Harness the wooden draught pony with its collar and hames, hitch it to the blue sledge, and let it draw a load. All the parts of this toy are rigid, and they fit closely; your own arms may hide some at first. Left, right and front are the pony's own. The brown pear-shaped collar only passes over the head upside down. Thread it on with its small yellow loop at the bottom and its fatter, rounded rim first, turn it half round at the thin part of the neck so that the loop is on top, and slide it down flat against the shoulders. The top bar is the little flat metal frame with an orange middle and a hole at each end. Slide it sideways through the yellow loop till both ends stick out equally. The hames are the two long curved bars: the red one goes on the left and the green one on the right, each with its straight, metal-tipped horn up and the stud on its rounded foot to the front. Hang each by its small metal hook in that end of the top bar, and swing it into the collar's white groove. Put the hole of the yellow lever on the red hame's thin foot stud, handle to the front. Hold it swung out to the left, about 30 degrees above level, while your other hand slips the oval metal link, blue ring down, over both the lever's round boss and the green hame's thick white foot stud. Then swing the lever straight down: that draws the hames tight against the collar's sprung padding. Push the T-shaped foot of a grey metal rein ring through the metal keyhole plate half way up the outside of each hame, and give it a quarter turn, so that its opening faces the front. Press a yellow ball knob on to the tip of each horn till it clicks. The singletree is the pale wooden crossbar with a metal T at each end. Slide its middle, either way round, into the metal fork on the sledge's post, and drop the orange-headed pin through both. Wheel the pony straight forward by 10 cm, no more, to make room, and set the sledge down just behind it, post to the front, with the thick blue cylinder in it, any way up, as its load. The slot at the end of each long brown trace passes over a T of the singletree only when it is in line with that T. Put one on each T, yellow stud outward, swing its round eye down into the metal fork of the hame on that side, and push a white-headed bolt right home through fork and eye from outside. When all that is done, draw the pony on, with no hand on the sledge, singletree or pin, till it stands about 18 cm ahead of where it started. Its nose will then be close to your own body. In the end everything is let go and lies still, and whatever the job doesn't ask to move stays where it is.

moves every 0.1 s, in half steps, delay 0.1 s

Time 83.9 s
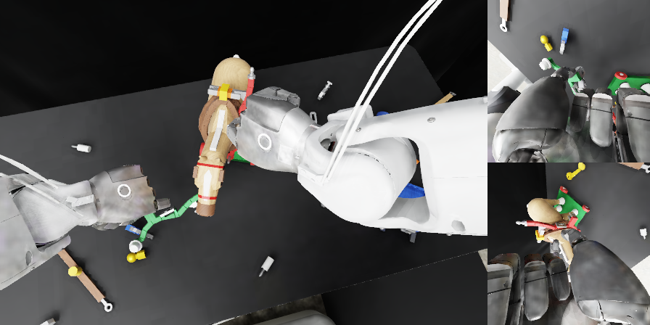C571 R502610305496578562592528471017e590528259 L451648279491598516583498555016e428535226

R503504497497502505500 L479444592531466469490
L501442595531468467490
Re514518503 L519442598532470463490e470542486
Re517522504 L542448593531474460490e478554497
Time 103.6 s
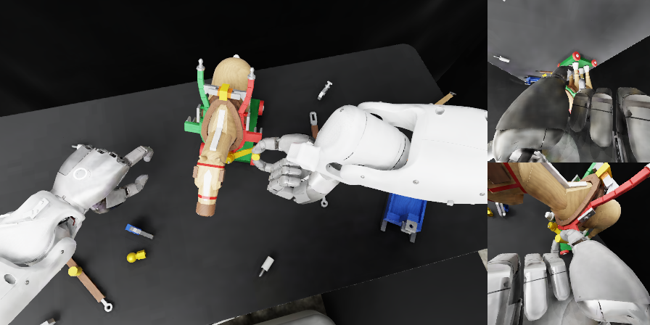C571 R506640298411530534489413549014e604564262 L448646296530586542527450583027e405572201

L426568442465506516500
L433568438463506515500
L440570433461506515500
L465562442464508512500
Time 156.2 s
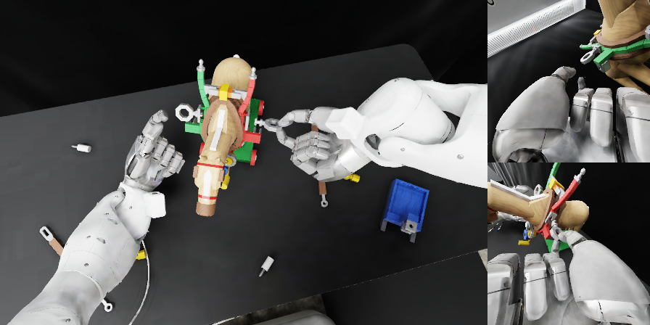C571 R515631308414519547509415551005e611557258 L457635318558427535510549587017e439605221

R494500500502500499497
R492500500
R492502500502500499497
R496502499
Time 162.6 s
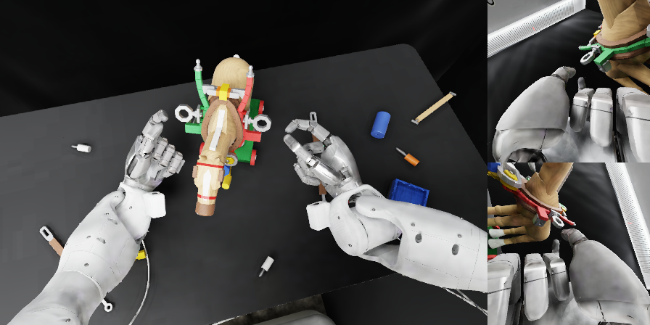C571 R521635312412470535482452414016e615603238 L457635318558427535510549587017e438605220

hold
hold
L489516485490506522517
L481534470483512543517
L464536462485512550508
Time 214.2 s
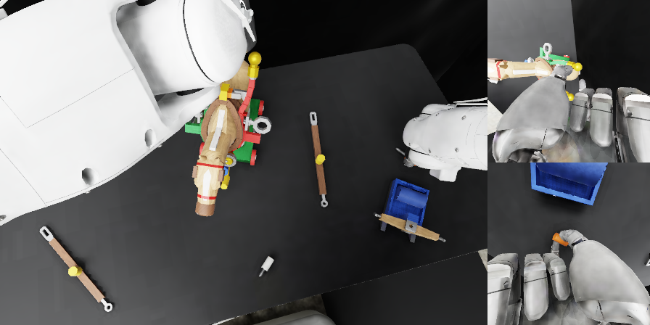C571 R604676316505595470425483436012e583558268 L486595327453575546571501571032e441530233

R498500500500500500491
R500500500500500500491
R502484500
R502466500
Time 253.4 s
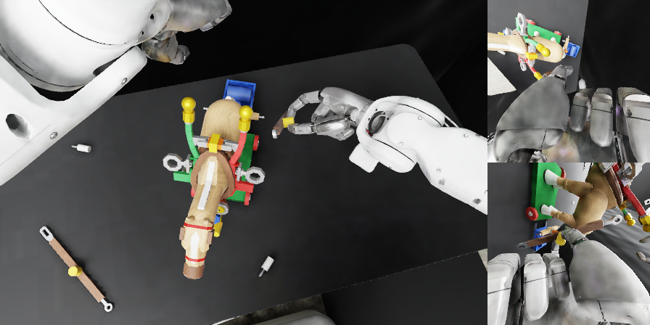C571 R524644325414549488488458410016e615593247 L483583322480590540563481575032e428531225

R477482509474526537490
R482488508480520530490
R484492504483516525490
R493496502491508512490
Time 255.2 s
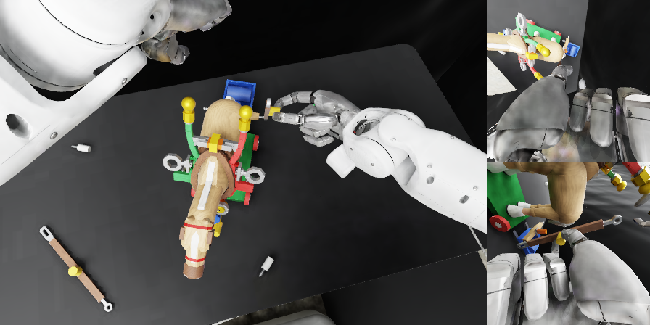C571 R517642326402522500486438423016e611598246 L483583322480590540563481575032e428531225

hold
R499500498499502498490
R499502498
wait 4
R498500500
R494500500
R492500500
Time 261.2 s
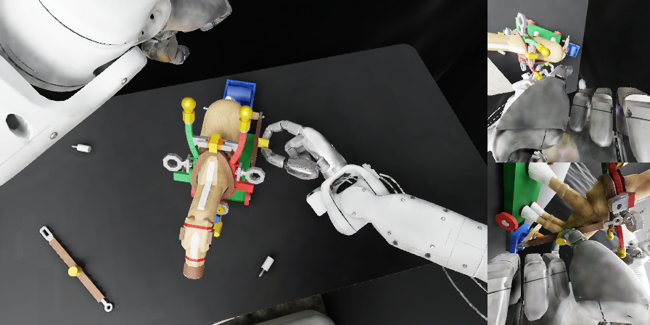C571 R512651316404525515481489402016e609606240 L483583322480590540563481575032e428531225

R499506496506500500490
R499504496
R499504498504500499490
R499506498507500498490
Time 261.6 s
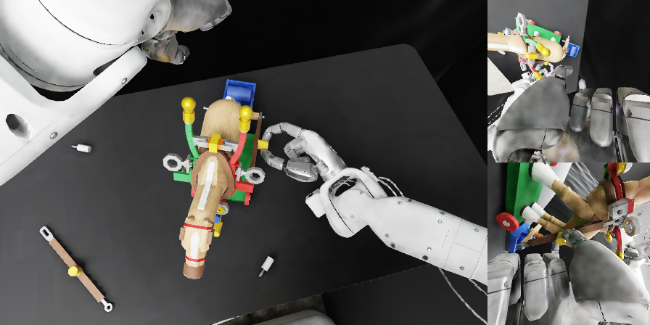C571 R512651315405525516481493402016e609607240 L483583322480590540563481575032e428531225

R499508496507500498490
R499504498
R499504498504500499490
R499506496506500500490
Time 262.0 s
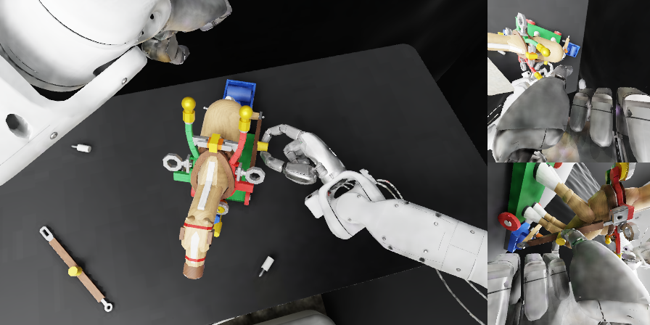C571 R512652315405526517481497402016e608607240 L483583322480590540563481575032e428531225

R500506494506500500490
R499504496
hold
hold
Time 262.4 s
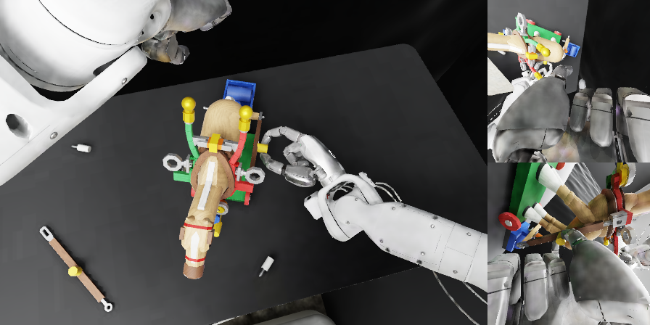C571 R512653314405525518481500402016e608608239 L483583322480590540563481575032e428531225

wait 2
R500502500502500500515
R500502500502500500515
R500500500500500500513
hold
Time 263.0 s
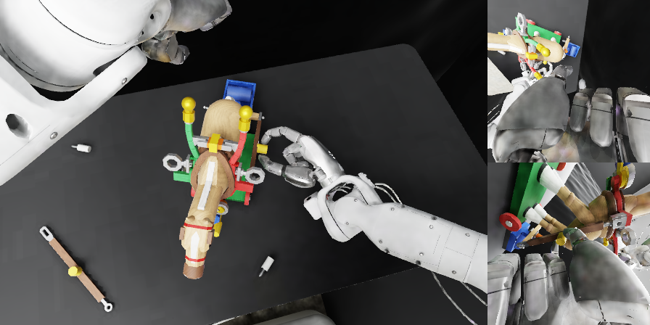C571 R512653314405525518481501402025e608608239 L483583322480590540563481575032e428531225

hold
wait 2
R515496498
R528492495
R543488492
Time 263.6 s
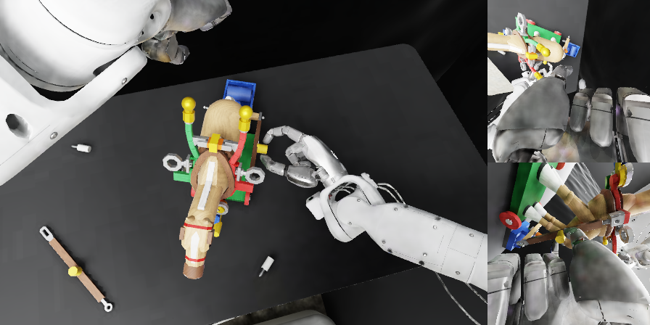C571 R514653314405525519481501402027e609608239 L483583322480590540563481575032e428531225

R552484490
R534494494
R509500498
hold
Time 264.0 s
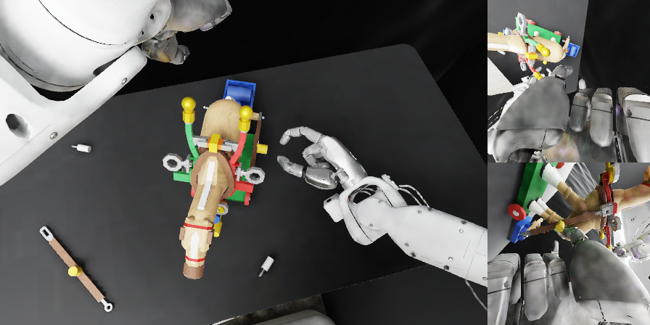C571 R522650312405525519481501402027e616604236 L483583322480590540563481575032e428531225

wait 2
R505514472505482487500
R509528447511466474500
R509528440512460470500
R502526436509458471500
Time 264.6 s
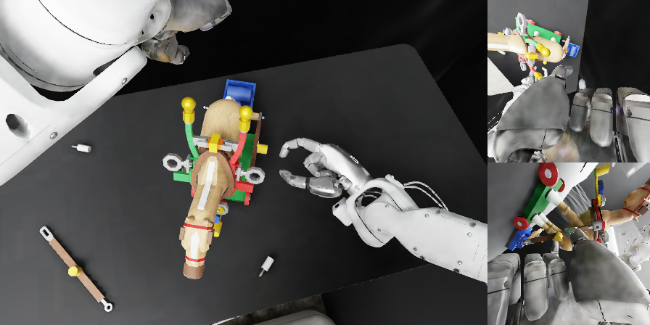C571 R522654305407537504499507400027e618601237 L483583322480590540563481575032e428531225

R498524434509458473500
R494524433511458474500
R494524435511458474500
R492524434511458474500
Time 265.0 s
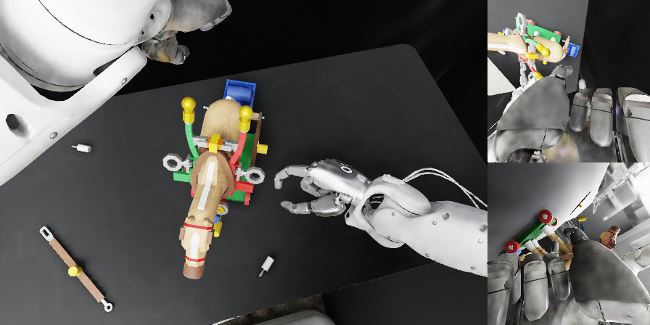C571 R519659291420556479533511406027e620596239 L483583322480590540563481575032e428531225

R492524434511458474500
R492524434511458474500
R491524436513458474500
R491524438513458474500
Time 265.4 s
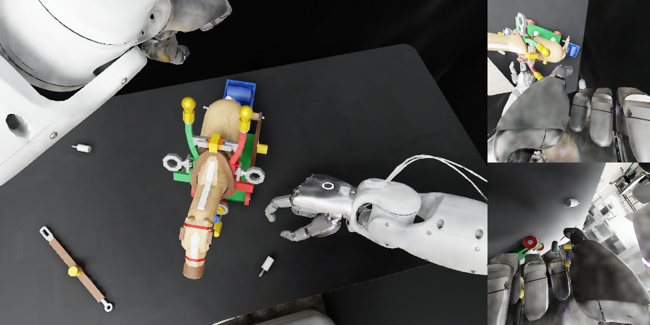C571 R516664276443573461563508423027e619593243 L483583322480590540563481575032e428531225

R493524445513460474500
R494526451515460475500
R496514474510478486500
R497500495
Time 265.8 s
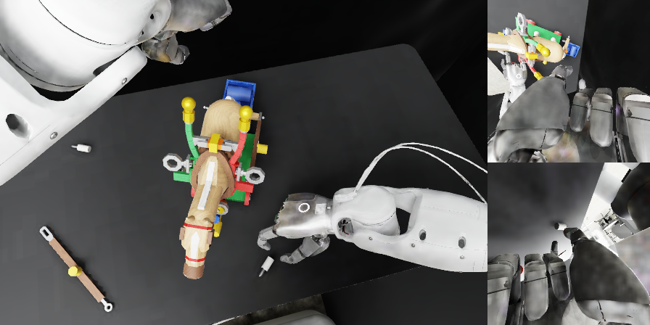C571 R513669264470585456583501445027e615592247 L483583322480590540563481575032e428531225

hold
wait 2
R494516490
R490534483
R490532483498500500493
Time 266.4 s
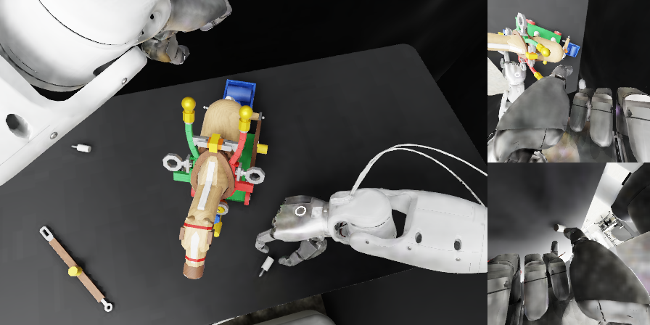C571 R512671263471585457584501445027e614593247 L483583322480590540563481575032e428531225

R491524487500500500493
R494518490
R496514493
R497508497
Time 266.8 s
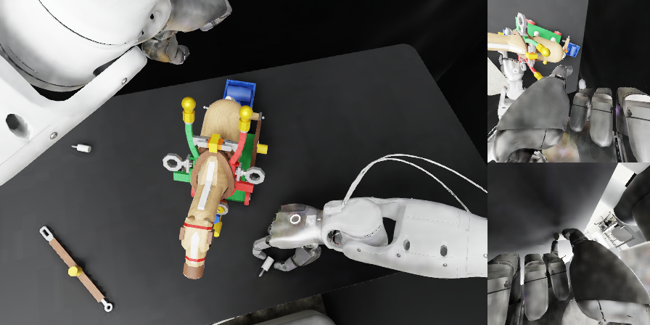C571 R511676260471585457584501445022e612596247 L483583322480590540563481575032e428531225

R499504498
R500502498500500500479
R500502500500500500479
R500502500500500500490
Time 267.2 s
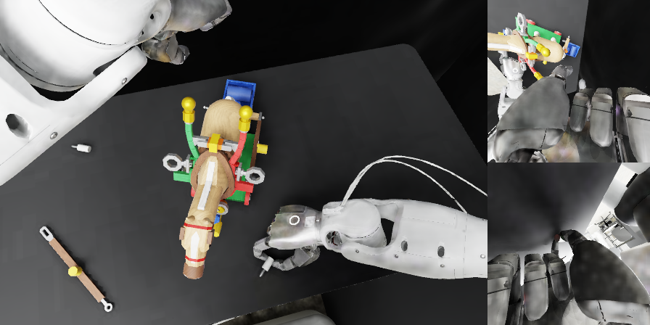C571 R511677260471585457584501445012e611596247 L483583322480590540563481575032e428531225

R500500498498500500490
R500500498498500500490
R500484500
R500468500
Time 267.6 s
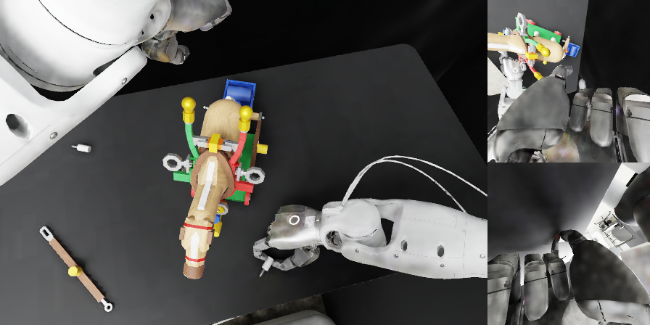C571 R511677260471585456584501445012e612596247 L483583322480590540563481575032e428531225

R499450504
R499438504
R501462504
R501492504
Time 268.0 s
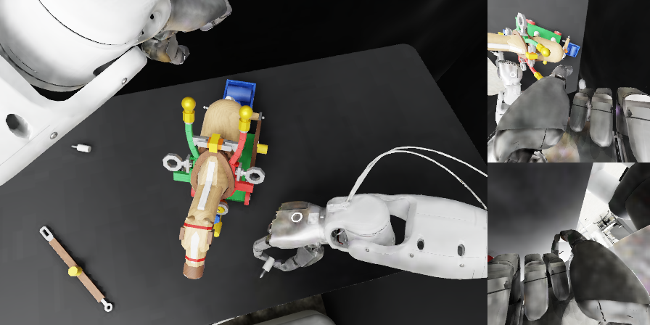C571 R511667260471585456584500446012e615592247 L483583322480590540563481575032e428531225

R500500500
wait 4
R504480526490524498490
R508462551481546495490
R512456559479550493490
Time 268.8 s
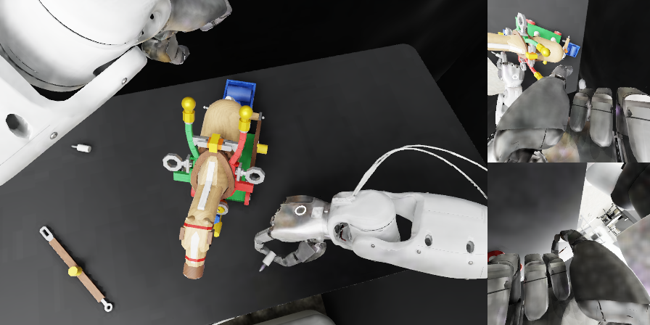C571 R511663264466583455576496435012e617590246 L483583322480590540563481575032e428531225

R511456556477550492490
R511456556477552492490
R511456554477552492490
R512454552477550492490
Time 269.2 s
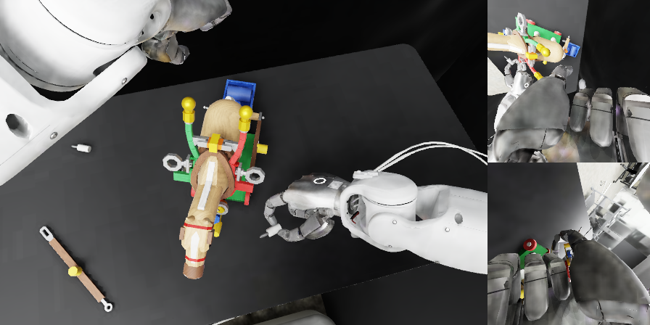C571 R516655277453577457544479413012e621587244 L483583322480590540563481575032e428531225

R510452550478550490490
R505450547478550488490
R499450543478550490490
R494456532482544491490e465364572
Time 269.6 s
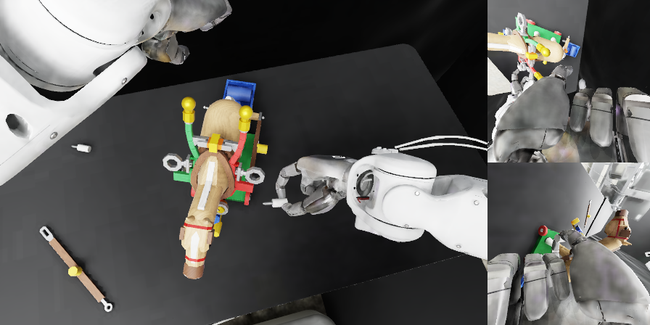C571 R519646286444574463506460409012e621582246 L483583322480590540563481575032e428531225

R489452534488536489490e443336572
R493466527496522493490e459396541
R498480518505506497490
hold
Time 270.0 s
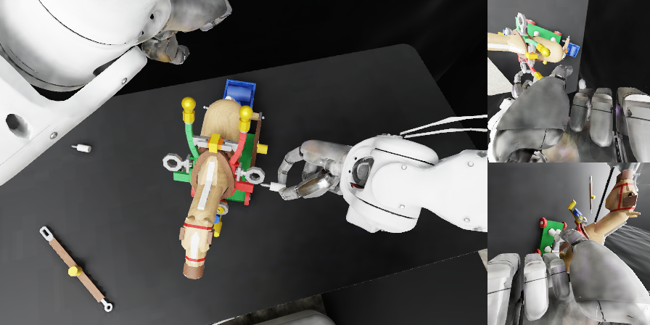C571 R519639290441575469485453413012e614560256 L483583322480590540563481575032e428531225

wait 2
R498498501
R493498502
R493500502
R496500501e481468510
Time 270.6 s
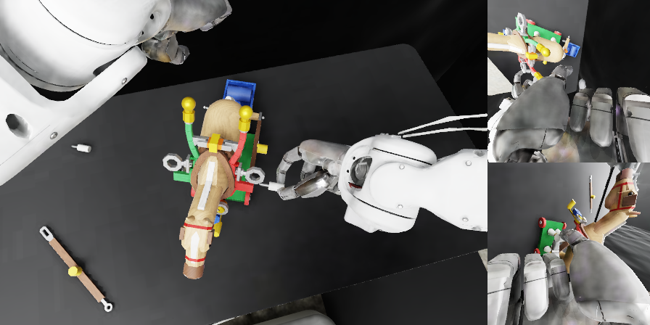C571 R518639290441575469485453413012e613559257 L483583322480590540563481575032e428531225

R496500501e476460513
R491494504500498500490
R491498502
R494498500
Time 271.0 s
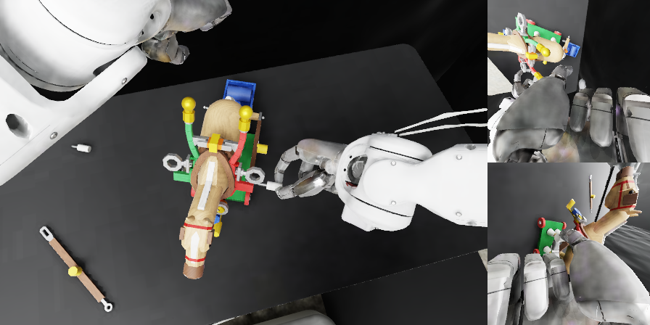C571 R517639290441575469485452413012e610554259 L483583322480590540563481575032e428531225

R498498500e486476505
Re486478505
R497496503
hold
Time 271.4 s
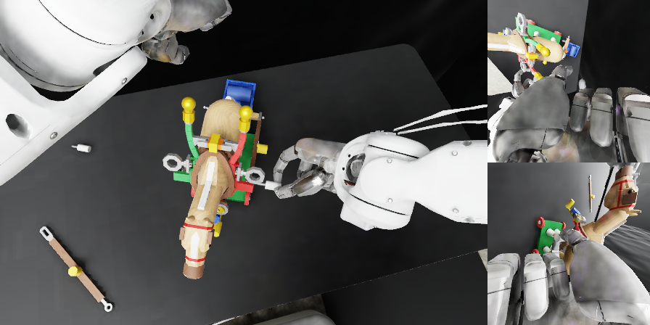C571 R517639290441574469485452413012e608552260 L483583322480590540563481575032e428531225

hold
hold
hold
hold
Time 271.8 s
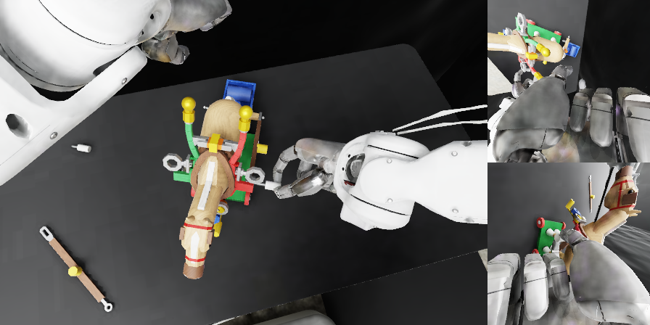C571 R517639290441575469485452414012e608552260 L483583322480590540563481575032e428531225

hold
hold
R496500501
R491500502500500502490
R491500502
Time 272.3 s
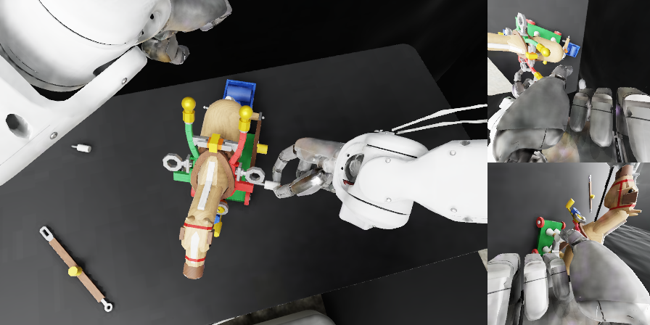C571 R516639291441574469486452414012e607551260 L483583322480590540563481575032e428531225

R493502502e473470508
R494500500e467462510
R491496502
R493500502
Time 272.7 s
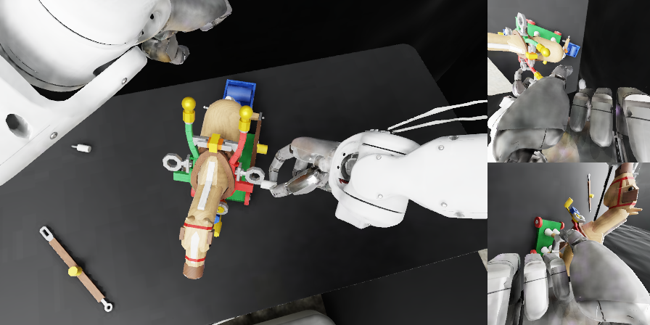C571 R515639291441574468486452414012e603547261 L483583322480590540563481575032e428531225

R494500500
R494500500e476476504
R493500502e470472505
R491498502
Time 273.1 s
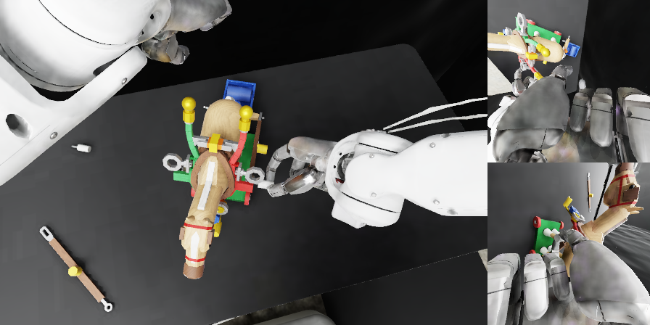C571 R513639291440574468486451414012e600545262 L483583322480590540563481575032e428531225

R494500500
R494500500
R493500502e479484503
R494500500e477480502
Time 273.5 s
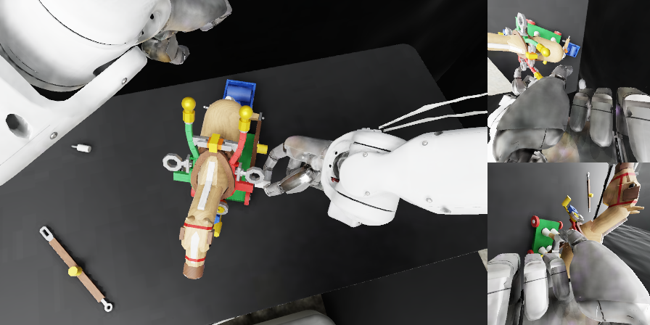C571 R512639291440574468486451414012e597544263 L483583322480590540563481575032e428531225

R496498501
hold
hold
hold
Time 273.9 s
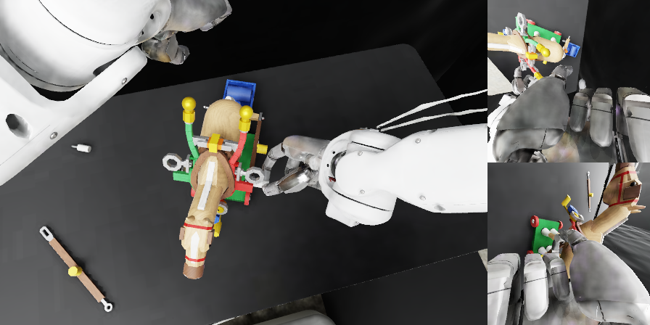C571 R511639292441574468486452414012e595542263 L483583322480590540563481575032e428531225

R498500500498500500515
R498500500498500500515
R500500500500500500513
hold
hold
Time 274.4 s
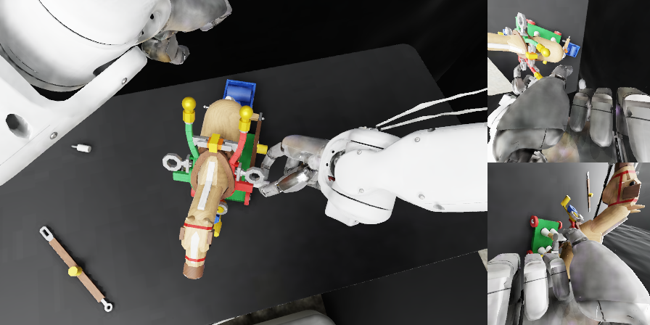C571 R511639292441574468486451414022e595541263 L483583322480590540563481575032e428531225

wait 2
R514492501
R526484504
R537476509
R545470509
